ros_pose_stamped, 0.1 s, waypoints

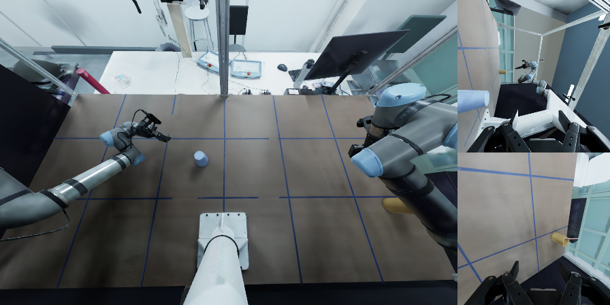R 339 -640 299, -37 -44 -82, -10 -86 51, 87. L 508 293 244, -34 -87 35, 12 33 94, 87. Camera 191 -23 818, 35 -2 -94, -2 -100 1
right_pose: {position: {x: 0.3390, y: -0.6397, z: 0.2995}, orientation: {x: 0.948, y: -0.097, z: -0.172, w: 0.249}}
right_gripper: {position: 0.0873}
left_pose: {position: {x: 0.5083, y: 0.2927, z: 0.2437}, orientation: {x: 0.559, y: -0.108, z: -0.151, w: 0.808}}
left_gripper: {position: 0.0874}

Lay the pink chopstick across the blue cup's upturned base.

right_pose: {position: {x: 0.3389, y: -0.6558, z: 0.2941}, orientation: {x: 0.941, y: -0.137, z: -0.165, w: 0.262}}
right_gripper: {position: 0.0876}
left_pose: {position: {x: 0.5083, y: 0.2923, z: 0.2438}, orientation: {x: 0.561, y: -0.107, z: -0.152, w: 0.806}}
left_gripper: {position: 0.0873}
